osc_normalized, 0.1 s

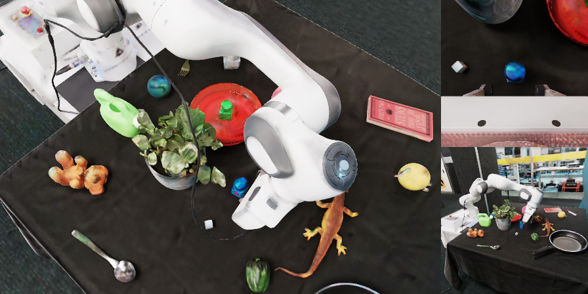R 676 -102 76, -41 -9 -91, -14 99 -4, 57. Camera 784 -331 758, -30 33 -89, 75 67 0

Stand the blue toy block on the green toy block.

[-0.002, -0.006, -0.006, 0.001, 0.003, -0.002, -0.44]
